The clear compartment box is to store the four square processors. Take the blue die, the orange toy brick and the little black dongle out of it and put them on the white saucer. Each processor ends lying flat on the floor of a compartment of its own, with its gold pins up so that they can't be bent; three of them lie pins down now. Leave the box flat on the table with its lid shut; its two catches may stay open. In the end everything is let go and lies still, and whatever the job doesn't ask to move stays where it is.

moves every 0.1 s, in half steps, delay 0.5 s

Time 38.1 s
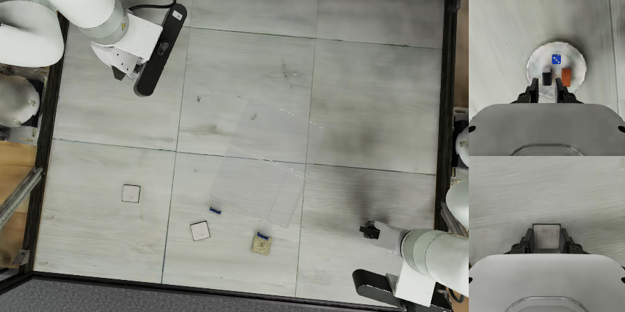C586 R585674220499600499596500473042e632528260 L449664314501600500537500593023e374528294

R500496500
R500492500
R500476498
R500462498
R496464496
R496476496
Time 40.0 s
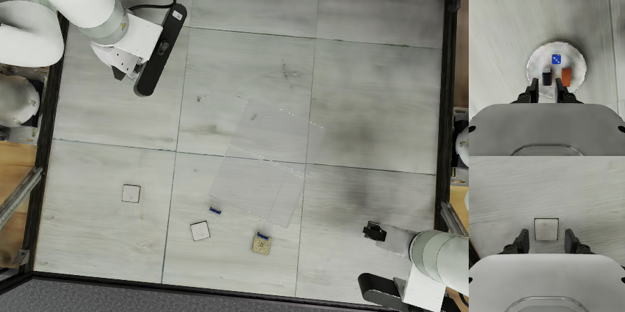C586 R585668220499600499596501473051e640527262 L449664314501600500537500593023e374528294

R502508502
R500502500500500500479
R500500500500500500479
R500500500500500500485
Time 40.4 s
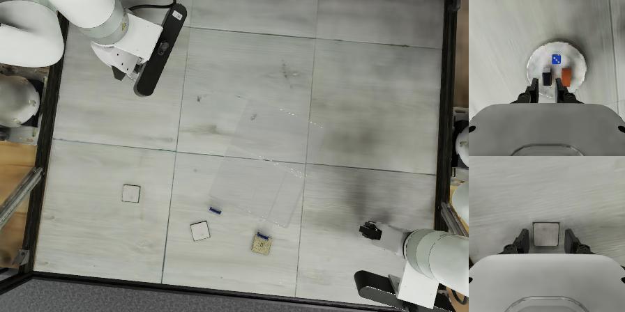C586 R585672219499600499596501473051e635528261 L449664314501600500537500593023e374528294

R500500502500500498495
hold
hold
hold
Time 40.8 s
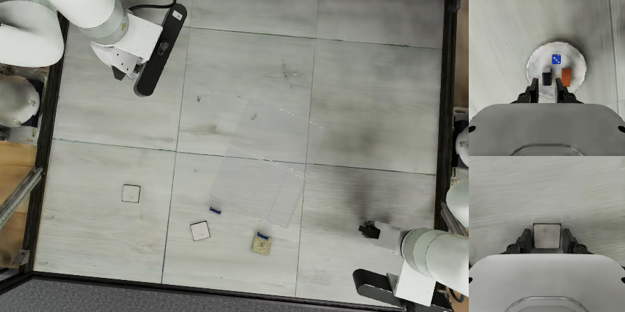C586 R585674220499600499596501473040e632528260 L449664314501600500537500593023e374528294

hold
hold
hold
hold
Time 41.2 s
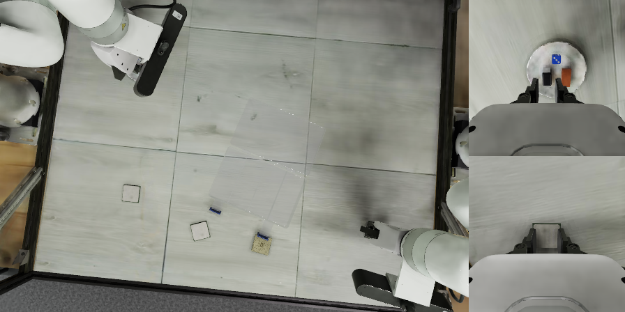C586 R585674220500600499596500473030e632528260 L449664314501600500537500593023e374528294

hold
R500502500500500500521
R500502500500500500521
R500500500500500500516
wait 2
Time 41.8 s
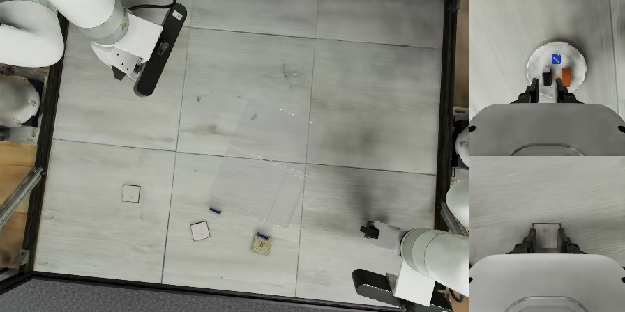C586 R585674220500600499596500473030e632528260 L449664314501600500537500593023e374528294

hold
hold
R500496500
R500490500
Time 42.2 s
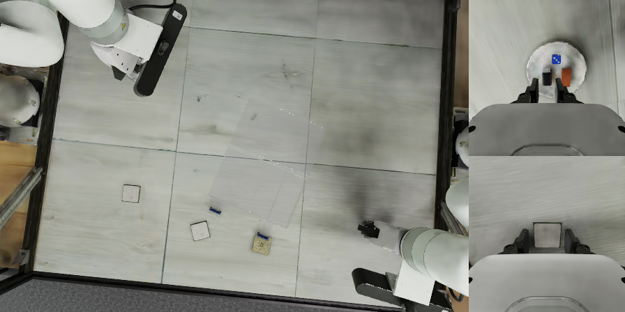C586 R585674220500600499596500473051e632528260 L449664314501600500537500593023e374528294

R500476500
R500462498
R498466496
R496476496
R498492500
R498502500
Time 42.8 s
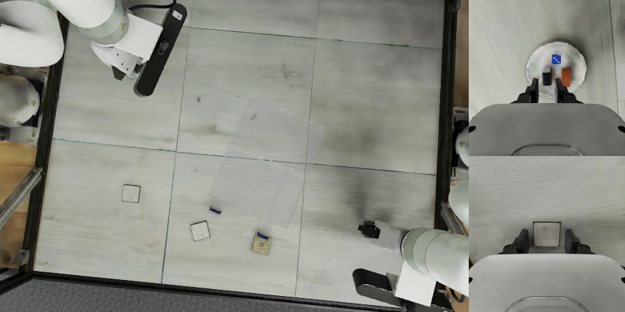C586 R585672220501600499596499473051e634528260 L449664314501600500537500593023e374528294

R500504502
hold
hold
hold
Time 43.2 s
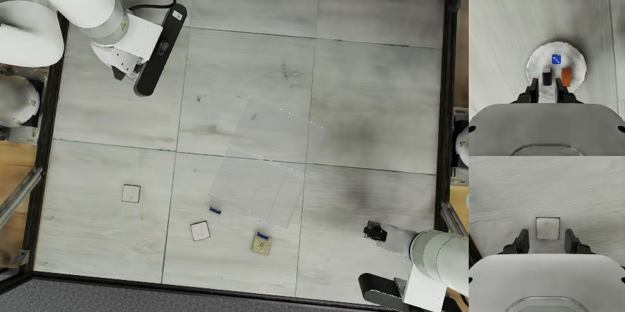C586 R585667220500600499596500473051e641527262 L449664314501600500537500593023e374528294

R500504500
R500508500
R502518500
R502526500
R504528502
R504526502
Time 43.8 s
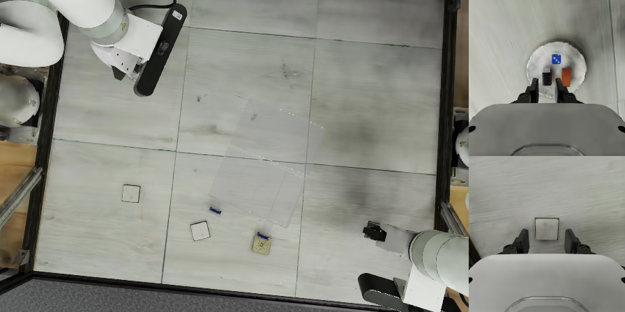C586 R585667220500600499596500473051e641527262 L449664314501600500537500593023e374528294

R502516502
R502508502
R500502500500502500479
R500500500500502500478
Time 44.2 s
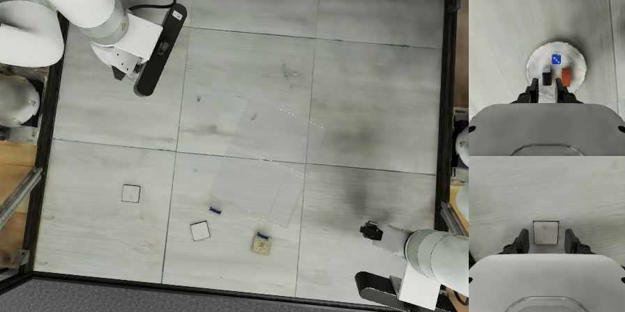C586 R584671220499600499596500473051e636528261 L449664314501600500537500593023e374528294

R500500500500500500485
hold
hold
hold
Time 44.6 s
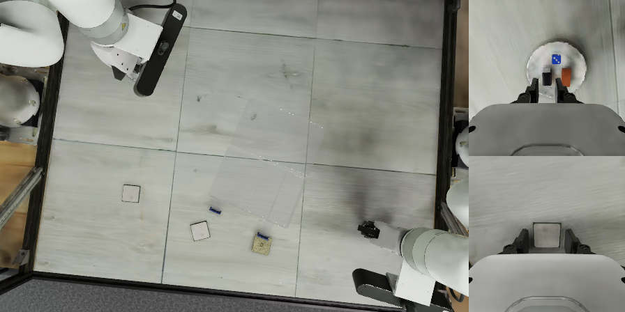C586 R585674220500600499596500473048e632528260 L449664314501600500537500593023e374528294

hold
hold
hold
hold
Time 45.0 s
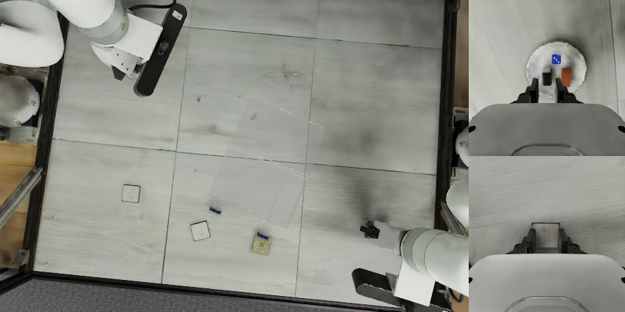C586 R585674220500600499596500473031e632528260 L449664314501600500537500593023e374528294

hold
R500500500500500500521
R500500500500500500521
R500500500500500500515
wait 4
R500496500
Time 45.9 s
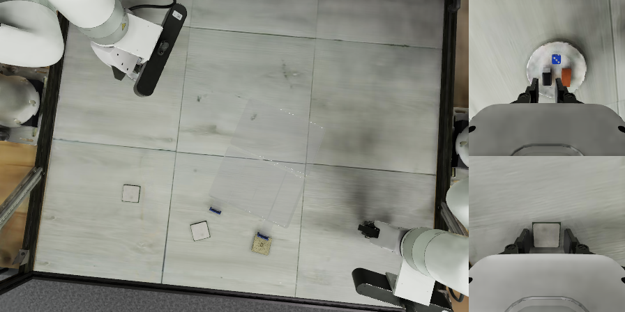C586 R585674220500600499596500473050e632528260 L449664314501600500537500593023e374528294

R500490500
R500474498
R498462498
R496466496
R496476498
R498492500
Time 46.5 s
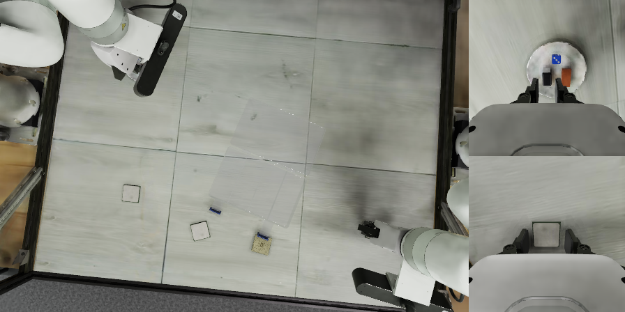C586 R585673220500600499596500472051e634528260 L449664314501600500537500593023e374528294

R498502500
R500504500
hold
hold
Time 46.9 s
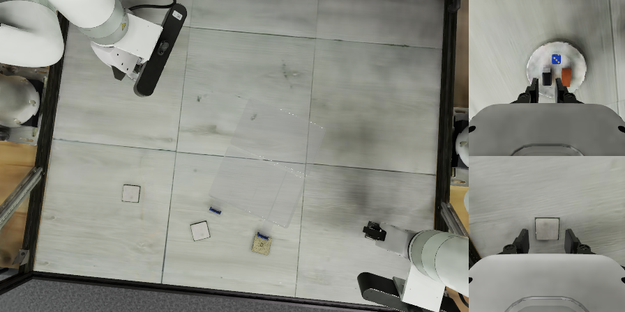C586 R585668220500600499596500473051e641527262 L449664314501600500537500593023e374528294

hold
R500504500
R500508500
R500518500
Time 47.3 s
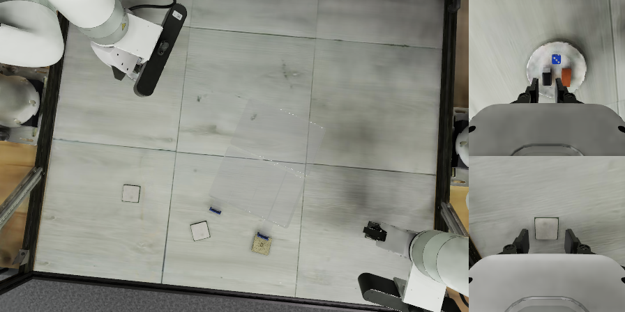C586 R585667220500600499596500473051e641527262 L449664314501600500537500593023e374528294

R500526502
R504528502
R504526502
R504516502
R502508502
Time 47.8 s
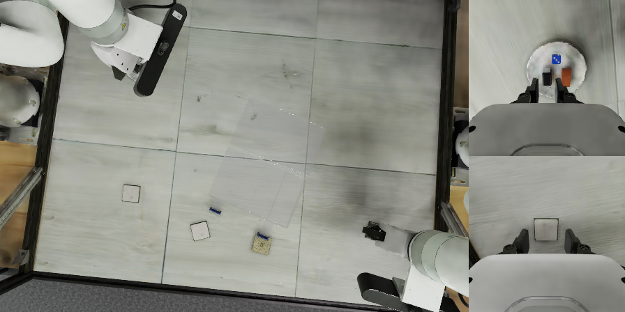C586 R585668220499600499596500473051e640527262 L449664314501600500537500593023e374528294

R500502500500500500478
R500502500500500500478
R500500500500500500485
hold
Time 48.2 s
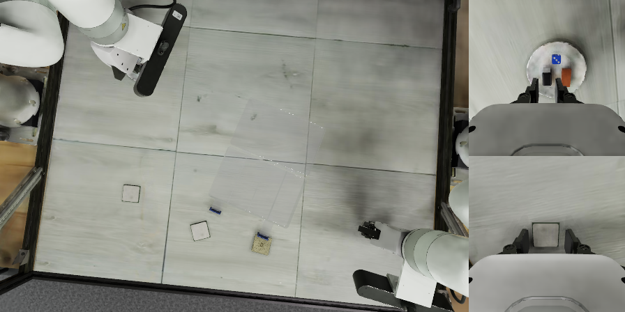C586 R585673220500600499596500473051e633528260 L449664314501600500537500593023e374528294

hold
hold
hold
hold
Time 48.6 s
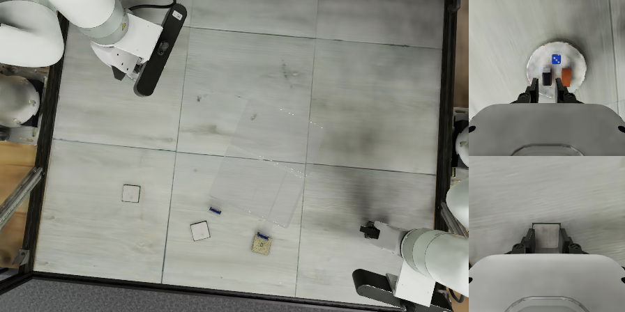C586 R585674219500600499596500473033e632528260 L449664314501600500537500593023e374528294

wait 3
R500500502500500500521
R500500502500500500521
R498500500500500500515
R496498496
R498500498
hold
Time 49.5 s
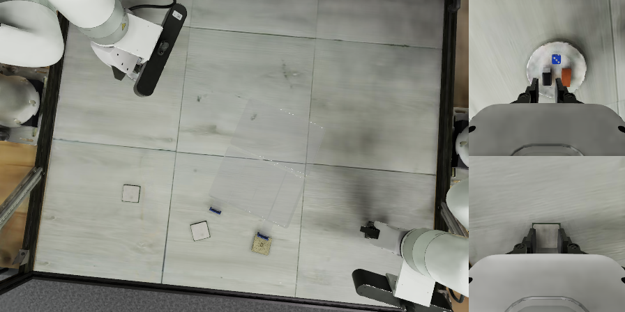C586 R585674220500600499596500473034e632528260 L449664314501600500537500593023e374528294

hold
R500494500
R500490500
R498476498
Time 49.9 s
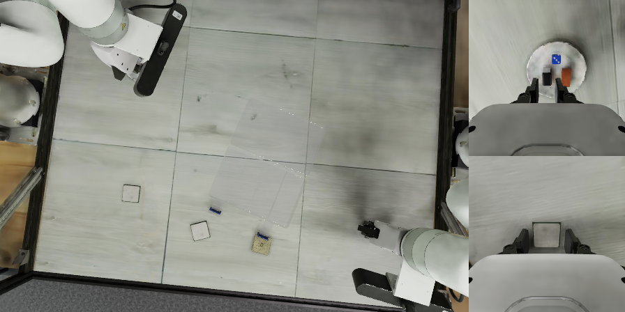C586 R585674220500600499596500473051e632528260 L449664314501600500537500593023e374528294

R500464498
R496466496
R496474496
R498490498
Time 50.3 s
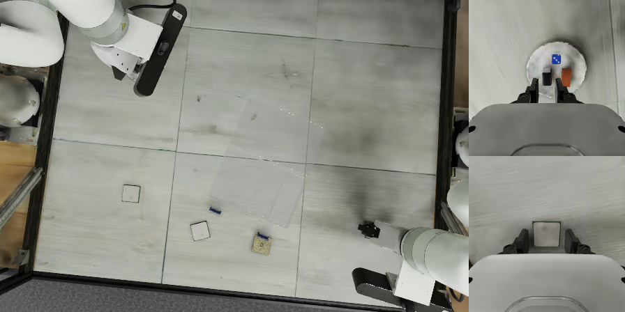C586 R585673220500600499596500473051e634528260 L449664314501600500537500593023e374528294

R496502498
R500506500
hold
hold
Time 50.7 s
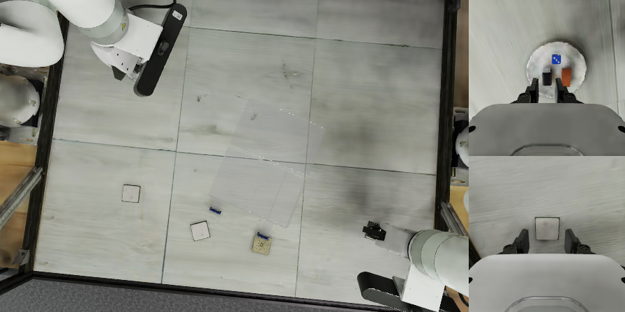C586 R585668220501600500596499473051e640527262 L449664314501600500537500593023e374528294

hold
R500502500
R500506500
R500518500
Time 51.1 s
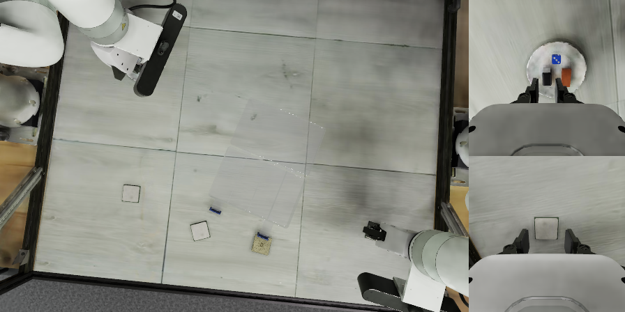C586 R585667220500600499596500473051e641527262 L449664314501600500537500593023e374528294

R502528500
R504528502
R504524502
R502516502
R502508502
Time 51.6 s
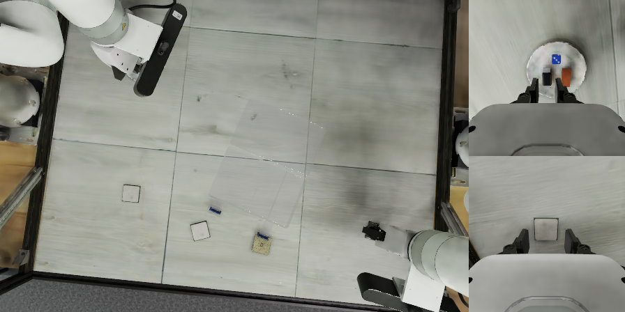C586 R585668220499600499596500473051e640527262 L449664314501600500537500593023e374528294

R500502500500500500479
R498500500500500500479
R498500500500500500485
hold
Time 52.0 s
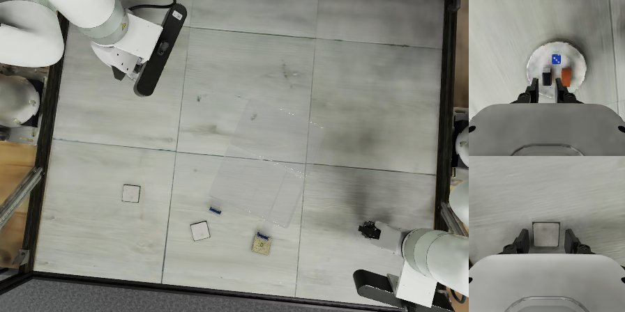C586 R585673220500600499596500473051e634528260 L449664314501600500537500593023e374528294

hold
hold
hold
hold
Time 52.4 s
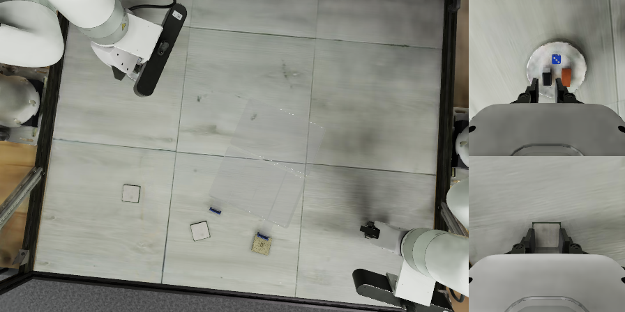C586 R585674220500600499596500473033e632528260 L449664314501600500537500593023e374528294

hold
hold
hold
R500500500500500500520
R500500500500500500520
R500500500500500500515
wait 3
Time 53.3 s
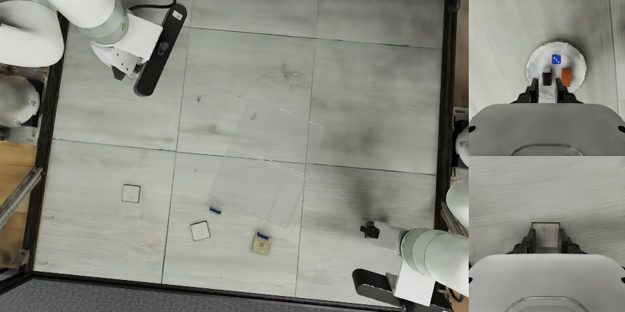C586 R585674220500600499596500473034e632528260 L449664314501600500537500593023e374528294

hold
R500496500
R500492500
R500476500
